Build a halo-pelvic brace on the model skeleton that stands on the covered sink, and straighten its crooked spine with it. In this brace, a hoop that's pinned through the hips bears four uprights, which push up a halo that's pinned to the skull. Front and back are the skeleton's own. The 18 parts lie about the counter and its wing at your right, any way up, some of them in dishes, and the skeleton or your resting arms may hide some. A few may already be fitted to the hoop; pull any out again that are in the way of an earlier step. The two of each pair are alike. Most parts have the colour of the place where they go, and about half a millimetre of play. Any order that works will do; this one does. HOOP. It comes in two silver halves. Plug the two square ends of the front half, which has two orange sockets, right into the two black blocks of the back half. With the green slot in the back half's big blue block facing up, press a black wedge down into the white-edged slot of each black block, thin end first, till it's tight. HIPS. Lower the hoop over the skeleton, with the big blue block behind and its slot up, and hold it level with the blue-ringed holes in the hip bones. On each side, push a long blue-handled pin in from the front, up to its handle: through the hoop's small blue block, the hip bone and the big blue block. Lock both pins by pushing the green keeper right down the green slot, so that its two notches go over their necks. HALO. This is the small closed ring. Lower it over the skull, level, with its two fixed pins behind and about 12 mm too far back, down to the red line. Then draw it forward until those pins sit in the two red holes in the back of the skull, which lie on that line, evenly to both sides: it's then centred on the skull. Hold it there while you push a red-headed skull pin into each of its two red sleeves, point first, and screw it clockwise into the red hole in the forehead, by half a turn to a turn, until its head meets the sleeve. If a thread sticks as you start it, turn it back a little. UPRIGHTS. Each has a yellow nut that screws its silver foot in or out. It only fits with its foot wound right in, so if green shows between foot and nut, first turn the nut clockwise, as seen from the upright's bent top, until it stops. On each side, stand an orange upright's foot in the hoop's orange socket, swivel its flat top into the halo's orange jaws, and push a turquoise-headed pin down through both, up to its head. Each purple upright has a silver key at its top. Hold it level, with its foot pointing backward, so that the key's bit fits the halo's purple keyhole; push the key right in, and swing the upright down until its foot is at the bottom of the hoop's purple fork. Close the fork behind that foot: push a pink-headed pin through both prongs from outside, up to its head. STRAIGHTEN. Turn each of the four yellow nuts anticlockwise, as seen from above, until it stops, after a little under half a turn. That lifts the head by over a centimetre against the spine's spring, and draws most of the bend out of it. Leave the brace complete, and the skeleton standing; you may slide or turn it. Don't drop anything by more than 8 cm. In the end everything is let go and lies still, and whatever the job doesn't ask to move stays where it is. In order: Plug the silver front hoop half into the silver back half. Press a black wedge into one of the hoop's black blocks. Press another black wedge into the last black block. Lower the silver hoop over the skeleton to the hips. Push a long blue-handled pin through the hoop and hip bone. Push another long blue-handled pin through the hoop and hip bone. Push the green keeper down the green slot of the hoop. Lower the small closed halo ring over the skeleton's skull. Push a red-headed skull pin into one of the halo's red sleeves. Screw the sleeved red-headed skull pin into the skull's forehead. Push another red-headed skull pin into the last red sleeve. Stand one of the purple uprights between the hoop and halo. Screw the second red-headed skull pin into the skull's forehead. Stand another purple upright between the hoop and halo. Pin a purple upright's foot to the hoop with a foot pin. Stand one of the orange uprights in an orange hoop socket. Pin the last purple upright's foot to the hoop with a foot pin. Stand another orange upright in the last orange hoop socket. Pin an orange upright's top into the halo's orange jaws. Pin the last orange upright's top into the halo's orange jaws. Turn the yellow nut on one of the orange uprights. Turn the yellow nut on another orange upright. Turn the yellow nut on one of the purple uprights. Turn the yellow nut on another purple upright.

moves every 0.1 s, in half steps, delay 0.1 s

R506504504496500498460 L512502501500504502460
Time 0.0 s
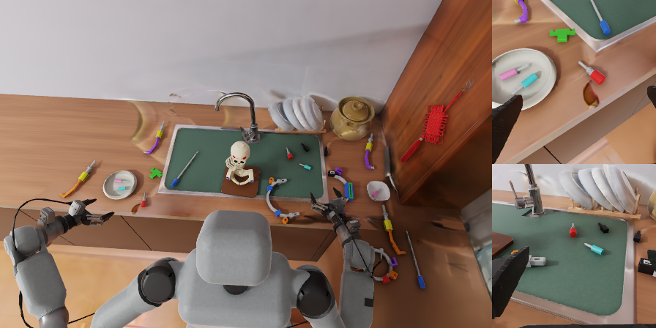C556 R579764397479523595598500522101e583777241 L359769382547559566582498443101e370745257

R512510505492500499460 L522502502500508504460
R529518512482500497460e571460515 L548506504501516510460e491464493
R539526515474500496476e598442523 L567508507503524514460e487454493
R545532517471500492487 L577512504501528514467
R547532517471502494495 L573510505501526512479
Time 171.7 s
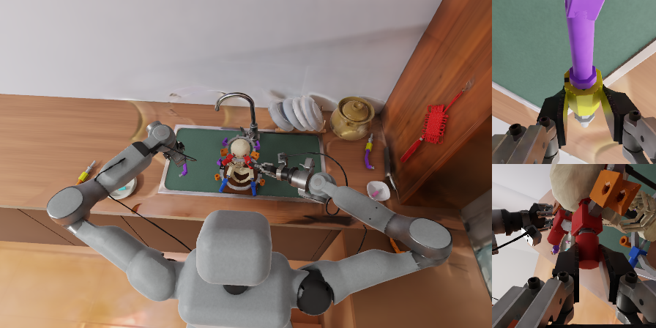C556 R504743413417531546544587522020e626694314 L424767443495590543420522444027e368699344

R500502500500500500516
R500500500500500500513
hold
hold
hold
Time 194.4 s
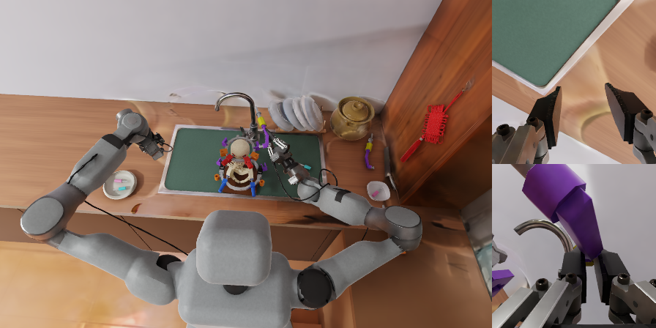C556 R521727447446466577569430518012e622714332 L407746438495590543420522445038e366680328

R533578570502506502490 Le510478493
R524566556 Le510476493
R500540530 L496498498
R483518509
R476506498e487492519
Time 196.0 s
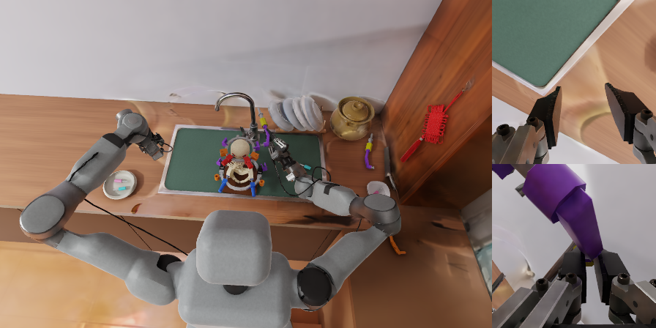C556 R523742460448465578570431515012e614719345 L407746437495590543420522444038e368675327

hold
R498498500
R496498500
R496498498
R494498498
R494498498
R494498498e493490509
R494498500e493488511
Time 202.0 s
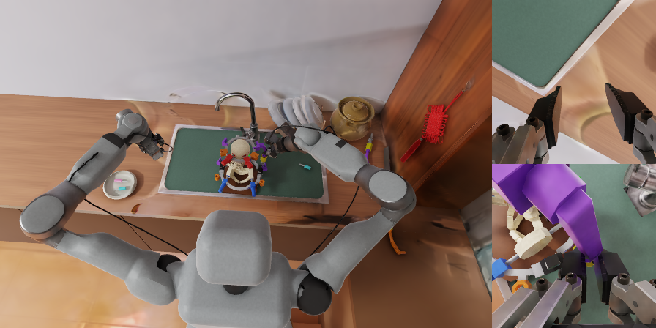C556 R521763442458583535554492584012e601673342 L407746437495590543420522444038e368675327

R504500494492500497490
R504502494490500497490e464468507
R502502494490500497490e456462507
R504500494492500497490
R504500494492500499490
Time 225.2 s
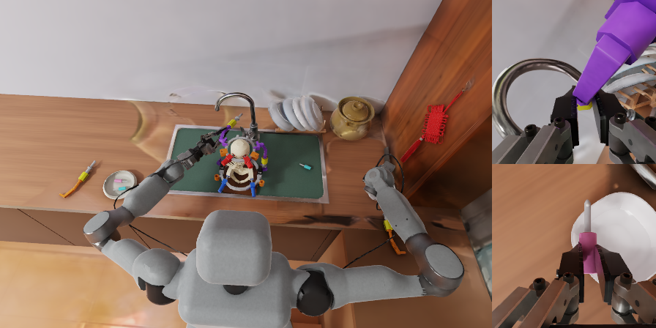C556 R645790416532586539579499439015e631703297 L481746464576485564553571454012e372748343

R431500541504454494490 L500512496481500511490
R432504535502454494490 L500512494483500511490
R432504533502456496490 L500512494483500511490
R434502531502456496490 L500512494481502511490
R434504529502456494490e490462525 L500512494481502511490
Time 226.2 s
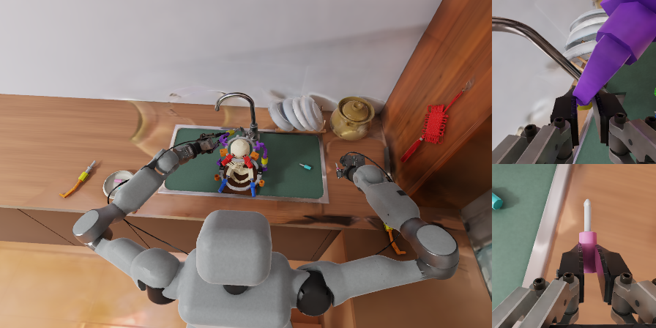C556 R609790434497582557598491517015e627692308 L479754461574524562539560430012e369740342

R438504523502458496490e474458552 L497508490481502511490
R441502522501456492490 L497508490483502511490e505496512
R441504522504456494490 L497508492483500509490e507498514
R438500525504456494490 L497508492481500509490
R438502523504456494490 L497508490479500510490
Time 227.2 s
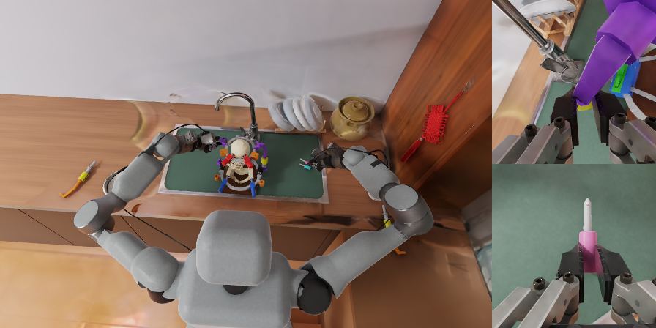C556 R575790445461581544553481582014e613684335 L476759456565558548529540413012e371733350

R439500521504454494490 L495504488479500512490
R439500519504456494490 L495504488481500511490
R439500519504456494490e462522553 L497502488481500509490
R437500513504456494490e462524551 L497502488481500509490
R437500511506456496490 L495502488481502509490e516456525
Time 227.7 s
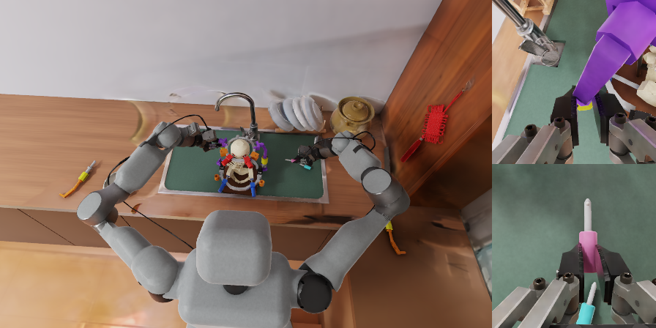C556 R558790449450582527514477596014e603686349 L474761453558572537525527407012e375728355

R440500498504458496490 L497502488481502509490e514452523
R445502490504462496490 L495500488481500509490
R459500489504472496490 L497498492486500507490
R471500488502480496490 L500498494490500505490
R485500491500488498490 L502498496e502466504
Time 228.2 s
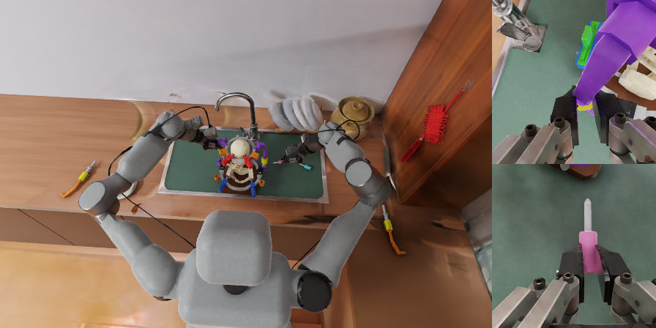C556 R544790447446583513482474595014e594689358 L473762451552581526523516404012e378720360

R490500495500494500490
R498500496
L502496498
L502496498
L502496498
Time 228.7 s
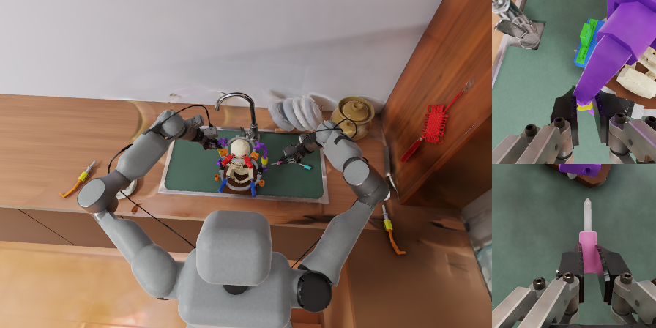C556 R542790446446584511479474594014e593689359 L473762450552582525523515404012e378716361

hold
hold
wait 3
R494500498 L500500498496500502490
R486500497502500498490 L500502496492500503490
R484500497 L500502496490500505490
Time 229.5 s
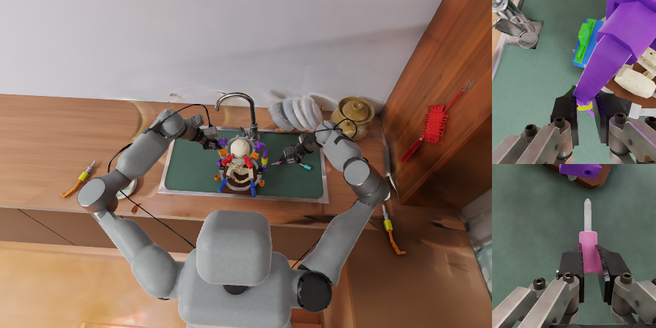C556 R542790446446583511479474594014e593689359 L473762450551583523523513404012e379715361

R484500495500500496490 L498500494492500505490
R490502497
R490500497 L500500498496500504490
R492502497 L500500496494500504490e511466507
R490502497 L498500496494500504490
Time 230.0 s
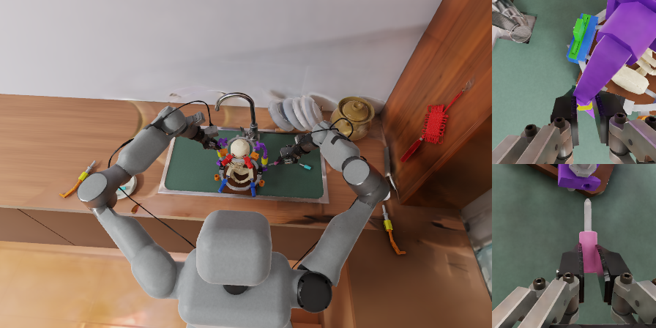C556 R539790445447584512478473594015e592687359 L472762449549585519523508403012e381708362

R494502498 L498500496492502505490
L498500494490500505490
L498500496492500505490e517462507
L498500496492500507490
L498500498496500504490
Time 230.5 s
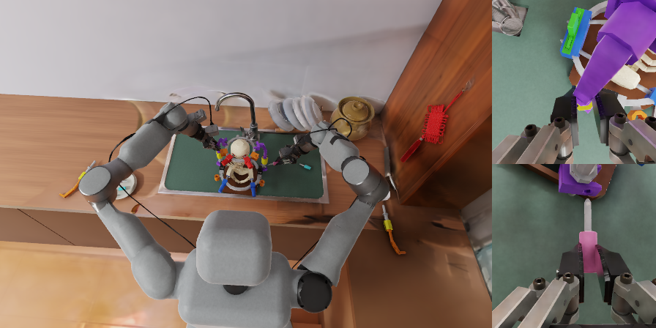C556 R537790445448584512478473594015e592687359 L471762448546588513523502403012e383702364

hold
hold
hold
R496502498
R494502498
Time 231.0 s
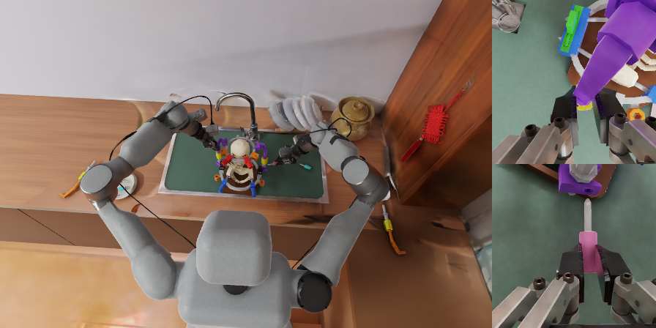C556 R537790445448585512478474594015e592687359 L471762447545589512523501403012e384700364

R490500499
R490500499
R488498497
R488498497
R488498497
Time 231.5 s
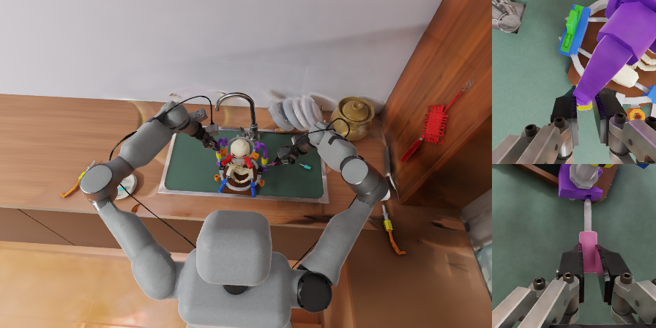C556 R536790445448585511478474594015e591686359 L471762447545589512523501403012e384700364

R488498497
R488498497
R486498497
R490500497
R492500499
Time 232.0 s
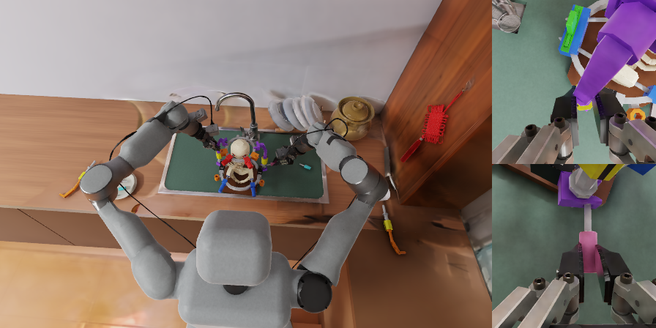C556 R534790444448585512478474594015e591686359 L471762448545589512523502403012e384700364

R496500498
R496498498
R496498498
R496500498
hold
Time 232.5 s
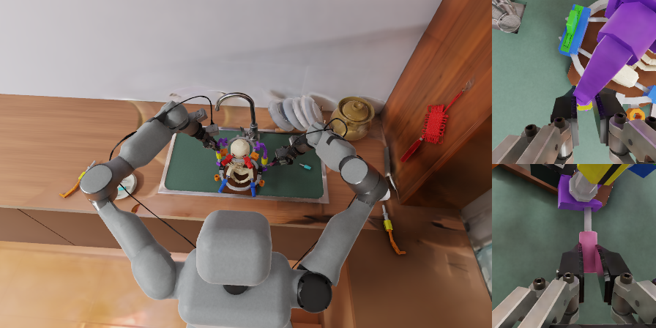C556 R533790444448585512478474594015e591686359 L471762448545589512523502403012e384700364

hold
hold
R494500498
R490500499
R488500497
R488500497
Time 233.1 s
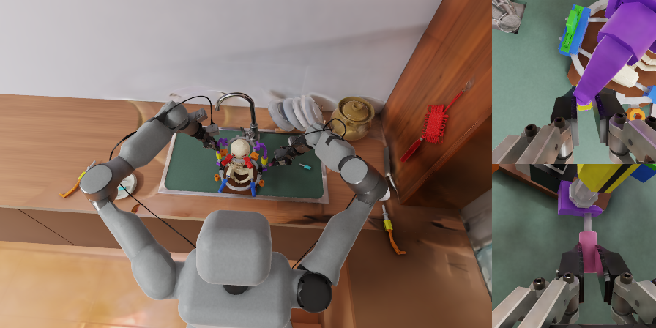C556 R532790444448585511478474594015e591685359 L471762448545589512523502403012e384700364

R490500497
R490500497
R488500497
R486500497
R486500497
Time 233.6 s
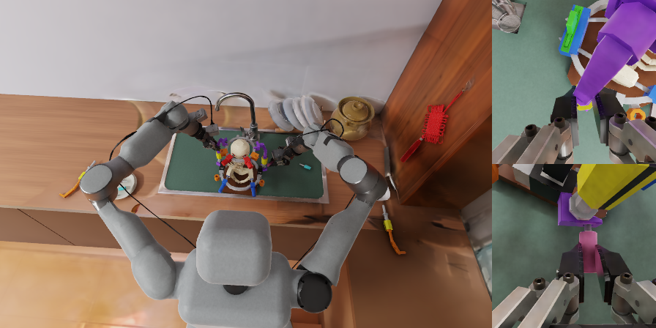C556 R529790443448585512478474594015e590685359 L471762448545589512523502403012e384700364

R488500497
R494500498
R494500498
R494500498
R494500498
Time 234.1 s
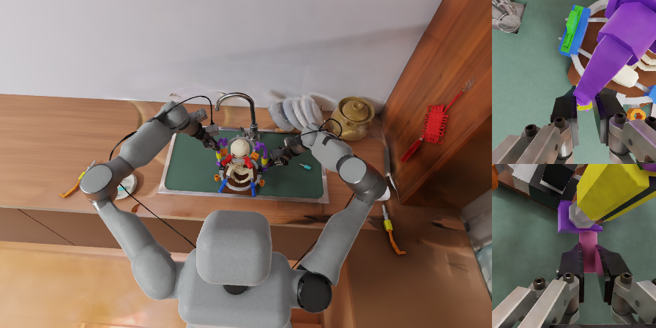C556 R528790443448585512478474594014e590684359 L471762448545589512523502403012e384700364

R494500498
R494500498
R494500498
R494500498
R494500498
R494500498
R494500498
R494500498
R494500498
R496500498 L500500500500500500514
L500500500500500500513
R498500498 L500500500500500500511
R498500500 L496500502e506472498
R498500500500498502514 L494500504e506472498
R498500498500498502513 L492500505
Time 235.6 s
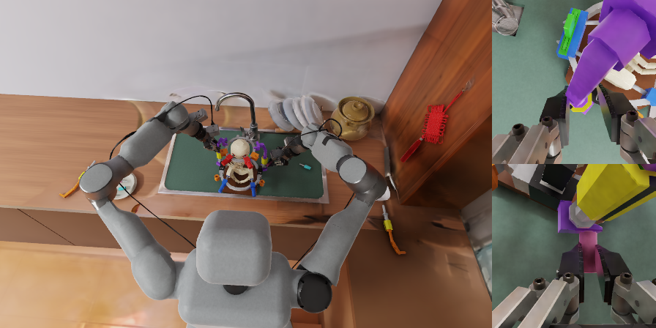C556 R528790443448585512478474594015e590684359 L472762447545588511522501403024e385698364

R500500500500500500510 L496502502
R504500502 L496504502
R506500502 L496504502
R504498502 L496500502
R504498502 L496498502
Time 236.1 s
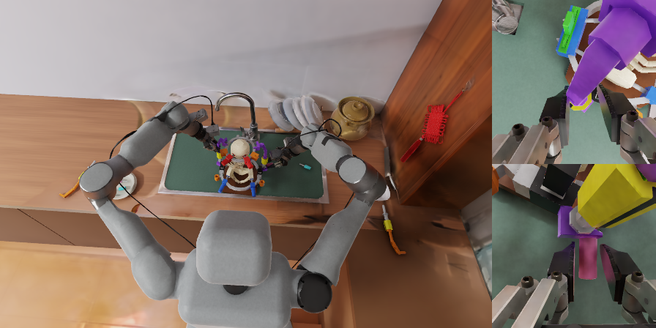C556 R527790443447584511478474594026e589685360 L472762447545589511522501402024e385697364

L488492499
L478488496
R508494499 L457480493500500502500
R512486497 L441478490e482470473
R520472493 L429482493500502504500e482468471
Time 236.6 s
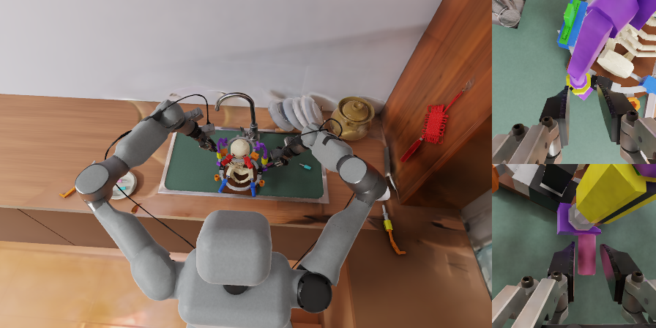C556 R528789443448584512478473594026e591684358 L466759446545589511522501402024e383695361

R525462490500502500500 L421492496498502506500
R548472470502514500500 L408498497498502506500
R567488451504526502500 L396498498498502506500
R585504424504534502500 L379498497499504508500
R588506411504538502500 L373500497501504510500
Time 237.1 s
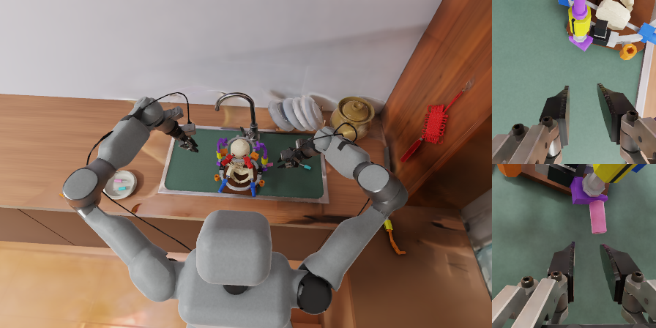C556 R542784437450584522492471595026e601679345 L444758444540591508518501402024e377691354

R587506405504538502500 L369504496501504510500
R584504410504536502500e590528355 L373506491499504510500
R572504418504532504500e578546360 L385508492499504510500
R561500431504530504500 L397510494499504508500
R556500440504528502500 L409512493499504508500
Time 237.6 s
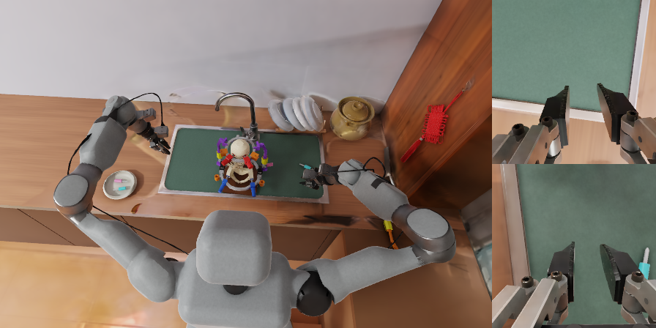C556 R566786417461582541525467591026e622683311 L414759442532594506511503401024e373691349

R554498446506526502500 L413514492499502508500e499484490
R554498446506526504500 L413514490499504510500
R554496446504526504500e503520400 L409516491499504510500
R562498445506528502500e474440422 L407518489499504510500
R574500438506532500500 L401522487499504512500
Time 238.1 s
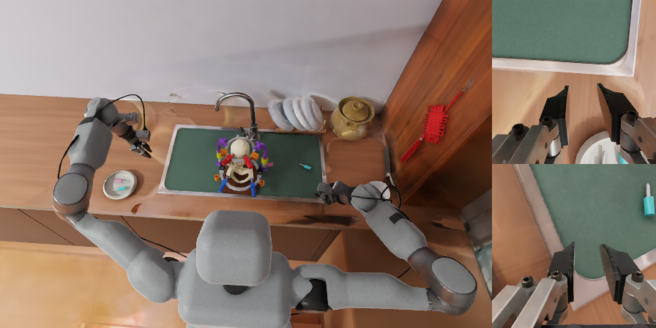C556 R582786404472580553547463580026e628692284 L392763440526597504506503400024e373688347

R585506424504536500500 L393526486499506514500
R588508417504538502500 L386530482497508514500
R596510413504540502500 L380540479497508516500
R596510413504542502500 L376548477497508518500
R592510417504540502500 L394562474497508518500
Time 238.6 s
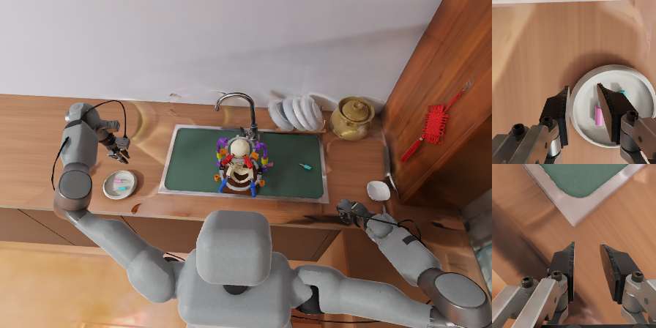C556 R605787386491576564571459558026e616670269 L365770436514599502497503400024e374688348

R586508421504538502500 L410570471497508518500
R583508428504536502500 L442574474497508512500
R577506432504532502500 L464576481497506508500
R573506434504532502500 L481560485496504504500
R575504436504532500500 L491542487
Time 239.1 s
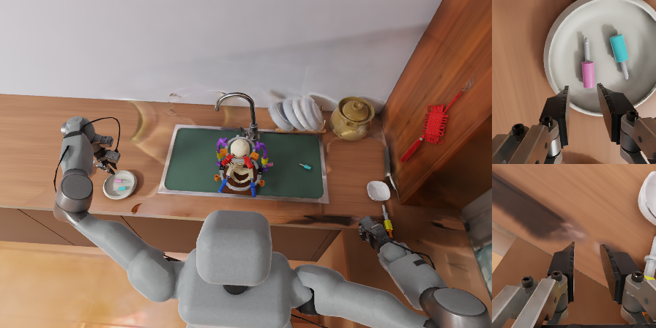C556 R626788367512573567586459530026e607663260 L348786432502600501490501400024e372692348

R581504434504534502500 L494520494e506494506
R591506427506538502500 L496510496e508488505
R584510444504532500500e498498500 L494500498
R565516461502524500500e509504509
R547520484502516500500
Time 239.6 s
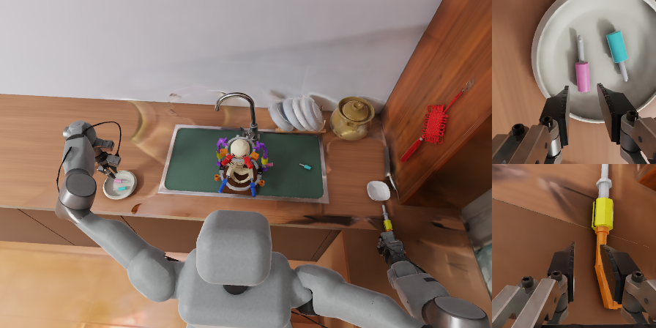C556 R647790352531571564591459502026e604661257 L347791431502600500490500401024e373693349

R534522495502510500500
R520514503
R514506503 Le508486503
R506502502 Le508486503
L496500496
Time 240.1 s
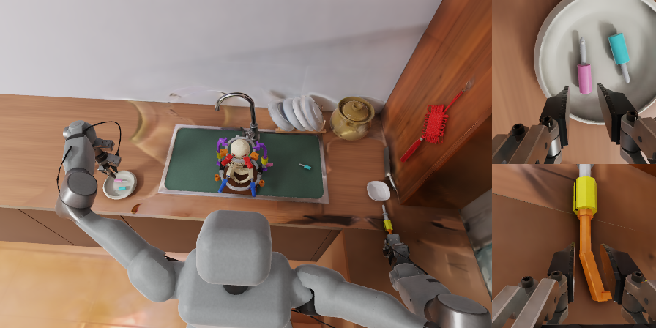C556 R653794351535570562591459496026e607664259 L347790431502600500490500401024e374692350

hold
hold
hold
hold
hold
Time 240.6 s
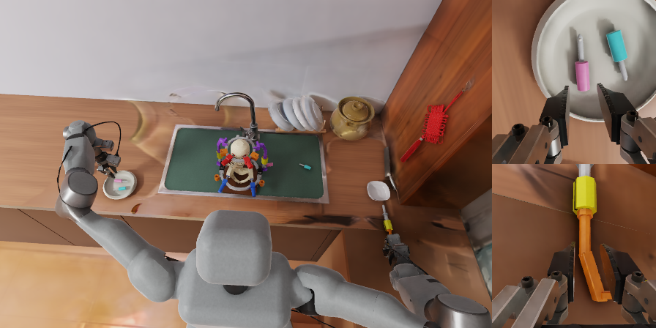C556 R653794351535570562591459496026e607664259 L346790431501600500490500400024e374691350

hold
hold
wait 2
R505508508500502500494 L500512500
R509516515500502500494 L500522500
R514524523 L500538494500498502500
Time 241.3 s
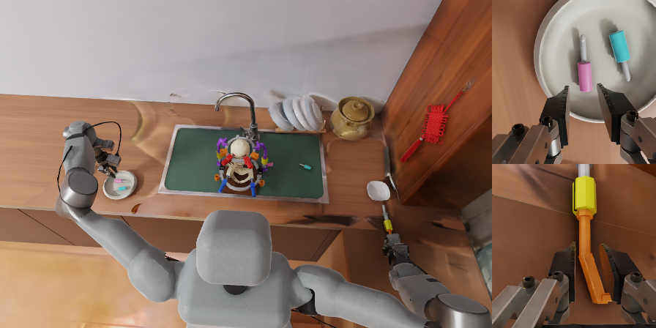C556 R653795352535570562591459495023e609666260 L347791431502600501490501401024e374692350

R518530527 L499548492
R518530525 L499550488
R518526523 L495546488
R513518513 L495532492
R509510507 L495520492
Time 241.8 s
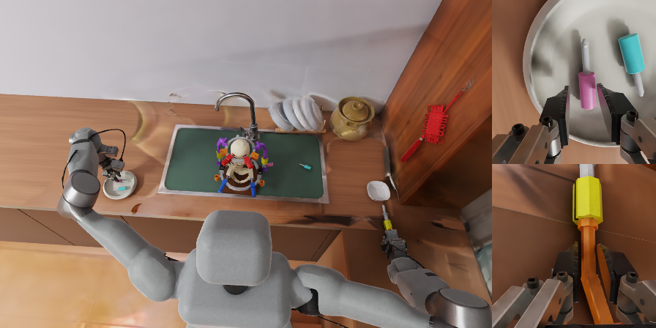C556 R656802359535570562591459495021e615672263 L347801431501600501490501400024e374694351

R506506500498502500485 L496510496498498500483
R504502500498502500485 L498506496498498500483
R502500498498500500491 L498502498500500502488
R500500498500500500494 L498502498500500502494
R502500498500500500494 L500502496500500500494
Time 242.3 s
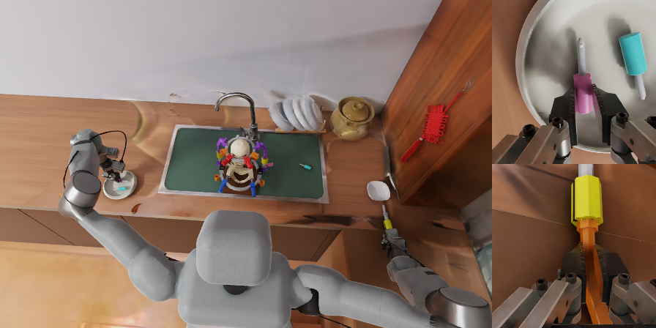C556 R657803359535570562591459495012e616674264 L347802431500600501491501400014e374695352

R502500498500500500494 L496502496498498500494
L496502496
hold
hold
hold
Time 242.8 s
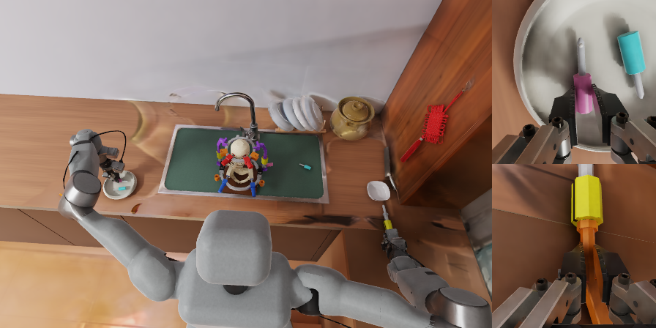C556 R657803359535570562591459495012e616673264 L346802430500600500492500400014e374695351

R500488500 L502490500
R500476500 L502476500
R498456502498498498490 L510456503504502498490
R494444506498494498490 L515442509506502498490
R491440513498486494490 L535446511512504497490
R487446513495482490490 L553454518516506495490
